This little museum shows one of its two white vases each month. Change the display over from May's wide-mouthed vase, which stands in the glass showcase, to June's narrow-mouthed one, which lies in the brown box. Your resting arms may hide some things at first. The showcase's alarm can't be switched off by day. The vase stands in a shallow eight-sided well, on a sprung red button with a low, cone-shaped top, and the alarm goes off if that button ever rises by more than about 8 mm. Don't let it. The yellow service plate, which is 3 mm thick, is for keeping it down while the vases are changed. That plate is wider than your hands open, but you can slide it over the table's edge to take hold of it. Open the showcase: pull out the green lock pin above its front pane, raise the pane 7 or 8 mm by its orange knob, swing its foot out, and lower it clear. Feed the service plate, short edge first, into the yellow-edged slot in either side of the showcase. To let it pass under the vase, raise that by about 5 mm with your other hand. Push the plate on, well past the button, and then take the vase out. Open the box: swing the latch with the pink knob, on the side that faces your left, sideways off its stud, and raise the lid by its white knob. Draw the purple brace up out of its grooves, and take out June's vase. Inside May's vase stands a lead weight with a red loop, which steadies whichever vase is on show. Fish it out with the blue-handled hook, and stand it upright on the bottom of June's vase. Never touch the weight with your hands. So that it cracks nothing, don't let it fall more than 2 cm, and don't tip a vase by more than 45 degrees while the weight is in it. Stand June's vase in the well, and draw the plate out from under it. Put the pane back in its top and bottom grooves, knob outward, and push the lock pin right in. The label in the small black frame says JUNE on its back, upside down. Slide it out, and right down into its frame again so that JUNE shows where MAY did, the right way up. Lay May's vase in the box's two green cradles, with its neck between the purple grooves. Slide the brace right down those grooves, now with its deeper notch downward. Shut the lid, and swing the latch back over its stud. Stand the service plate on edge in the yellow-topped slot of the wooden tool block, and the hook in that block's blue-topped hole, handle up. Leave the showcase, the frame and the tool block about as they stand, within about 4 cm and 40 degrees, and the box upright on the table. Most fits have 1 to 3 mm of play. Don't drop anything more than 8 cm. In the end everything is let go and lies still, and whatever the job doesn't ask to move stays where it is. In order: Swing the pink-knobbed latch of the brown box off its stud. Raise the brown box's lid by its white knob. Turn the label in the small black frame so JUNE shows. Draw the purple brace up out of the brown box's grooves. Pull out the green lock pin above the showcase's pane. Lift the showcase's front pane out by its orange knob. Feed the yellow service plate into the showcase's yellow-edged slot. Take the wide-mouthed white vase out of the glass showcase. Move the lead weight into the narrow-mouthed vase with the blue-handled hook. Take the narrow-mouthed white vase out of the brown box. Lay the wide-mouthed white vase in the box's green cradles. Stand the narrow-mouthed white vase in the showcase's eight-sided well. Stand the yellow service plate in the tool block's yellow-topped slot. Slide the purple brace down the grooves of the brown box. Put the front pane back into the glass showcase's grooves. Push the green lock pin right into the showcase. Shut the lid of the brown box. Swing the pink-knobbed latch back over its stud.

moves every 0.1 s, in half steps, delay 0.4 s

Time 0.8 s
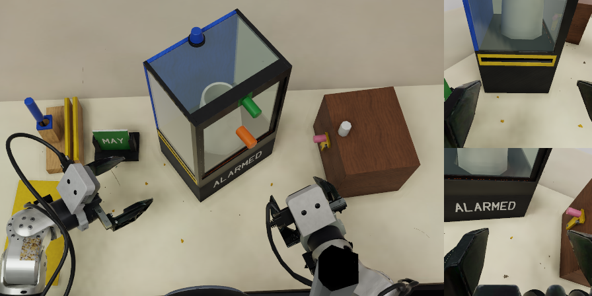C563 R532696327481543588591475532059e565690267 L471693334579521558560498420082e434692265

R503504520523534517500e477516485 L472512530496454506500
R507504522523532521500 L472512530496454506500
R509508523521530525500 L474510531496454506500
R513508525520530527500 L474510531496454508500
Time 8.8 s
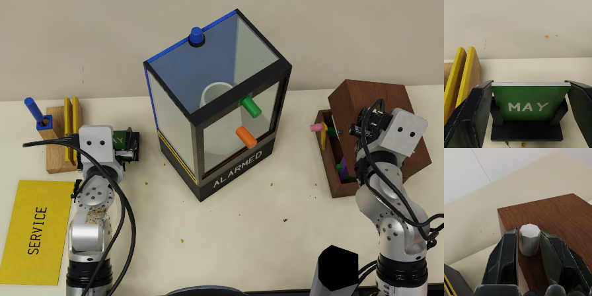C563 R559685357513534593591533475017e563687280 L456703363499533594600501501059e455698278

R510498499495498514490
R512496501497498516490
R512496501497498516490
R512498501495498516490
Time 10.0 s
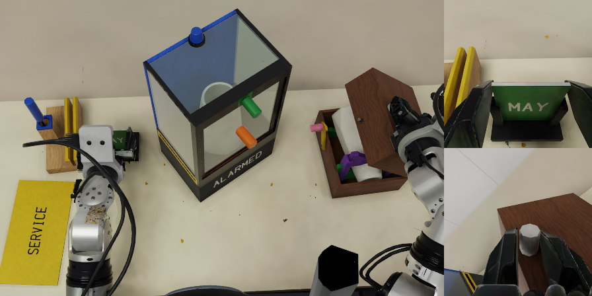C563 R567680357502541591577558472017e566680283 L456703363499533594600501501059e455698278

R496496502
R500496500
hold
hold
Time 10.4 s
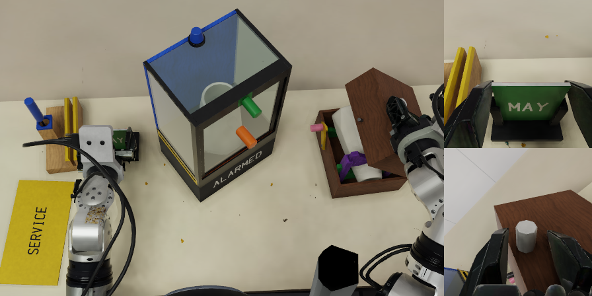C563 R567681357502543590577557472033e566680283 L456703363499533594600501501059e455698278

hold
hold
hold
hold
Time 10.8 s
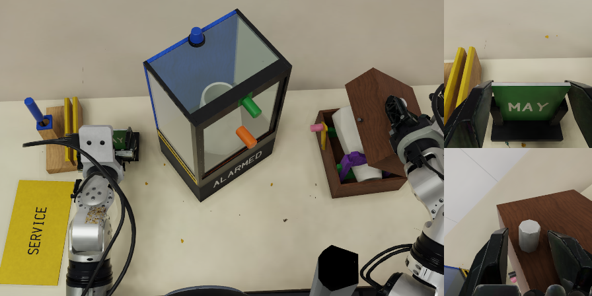C563 R567680357501542591577558473033e567680283 L456703363499533594600501501059e455698278

hold
R505484474501496488500 L500486500
R509468448499492478500 L500472498
R507464442500490474500 L500468498
R507462446502490470500 L500464498
R517464445500492464500e521484477 L500460498
R521474443500494458500e520490469 L500454496
R521486443500494458500 L498454496
R517506445501496456500 L498474496
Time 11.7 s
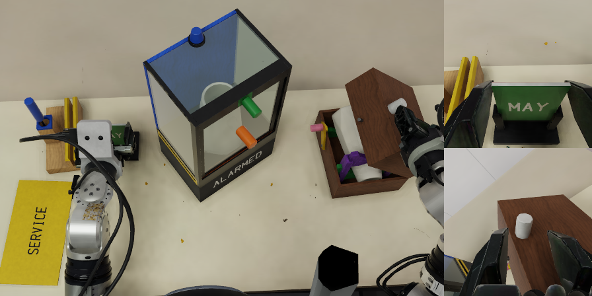C563 R569676349502542591585547476033e570679279 L456699363498533595600502501059e455696280

R519512447503498456500 L500492496
R513526451505500454472e502522430 L502496498486510495490
R513534453505500454472e497524420 L504486502478520491490
R502536462507500454485 L504488498469528486490
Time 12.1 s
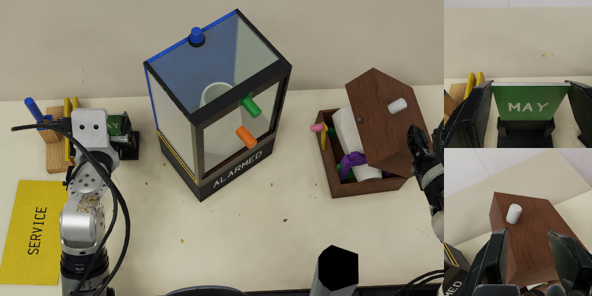C563 R573673339507541591595526481033e573678272 L456690364498532595600502501059e454694284

R496534468511500455500 L502502492463530486490
R483542475511498453500 L501510484463530484490
R475548481511498453500 L499512478463530484490
R458544494513496453500 L498520470463530484490
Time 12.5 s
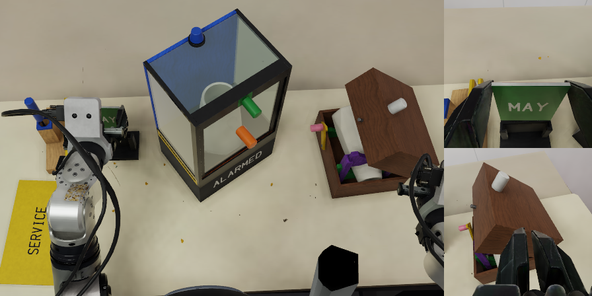C563 R576680330514538591599500484003e573681260 L456686364505537593600500494059e451689288

R448544501513496455500 L496524464465530484490
R460530502510498469500 L498524470475522487490
R455528509508500472500 L496526464479518489490
R449528515508500472500e499508522 L494526458479520489490
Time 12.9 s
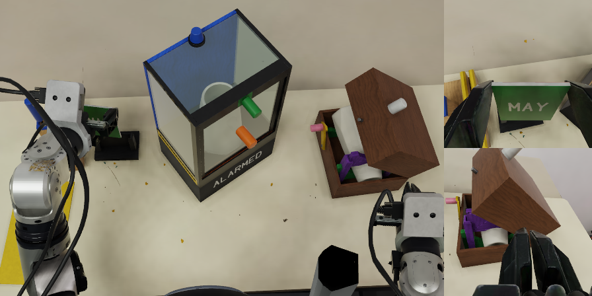C563 R573690326521530593596476487002e569686247 L454684362523553582597490479059e443679292

R443532519508500472500e498512532 L487528453478518491490e456476467
R472532534503502480500 L489540443478518491490
R497526552501502490500 L494546434481516489490
R516522561498504494500 L498548430482516491490
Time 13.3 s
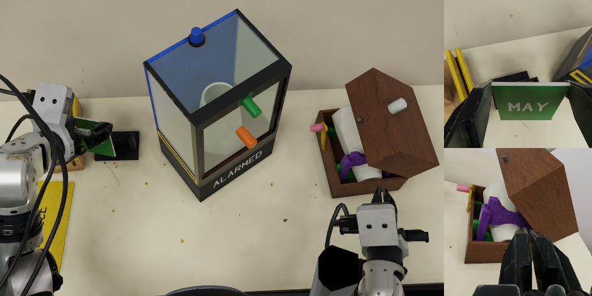C563 R565695328522520595590458488002e566688245 L453687355537562569593480469059e436673290

R530502540498508502500 L510538432488512495490
R541480518500512508500 L518534437494506498490
R548464503501514514500 L524532437496502498490
R556454503505518520500 L512512461
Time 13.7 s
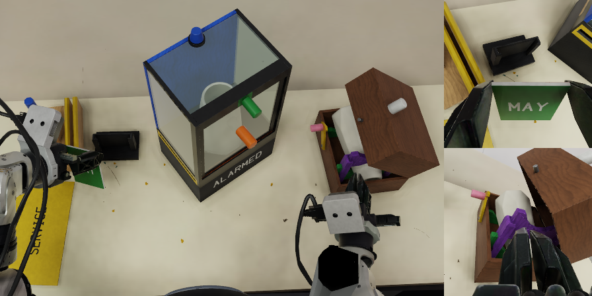C563 R559698334522514596586451488002e566690253 L450694346544569558589473464059e430671284

R566446504509522523500 L503496486e489496479
R552462501507518516500 L494492500e485482487
R548474501507518516500
R548478501507518516500 L500504496
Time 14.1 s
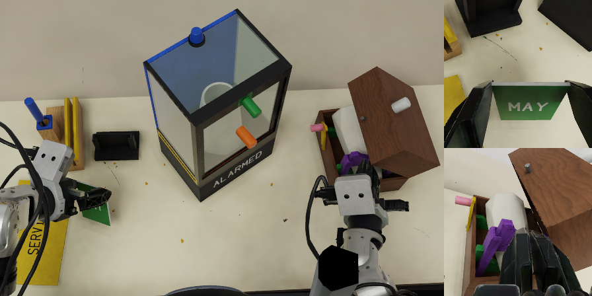C563 R564696340525517595588456485002e566690258 L453703333548572549586469460059e427677275

R550480503507518518500 L496502498
R538490498503514512500 L492500500
R534496498501512510500 L494500500e487480489
R534498498502512508500 Le487478489
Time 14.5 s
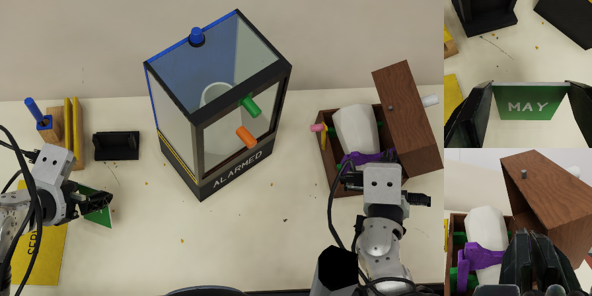C563 R571689341531516594591467475002e566690261 L454702332549572550586470459059e426676274

R534498500504512508500
R530500500504512508500 L508502498
R528500500504510508500
R528498498502510508500
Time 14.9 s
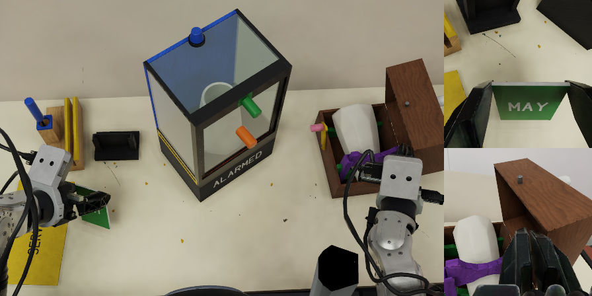C563 R574687342535516592592474470002e565691263 L453702332548572550587470461059e426676273

R528498498502510508500 Le490480493
R522500497502508506500 Le490480491
R518502497500508504500
R512504497500506502500
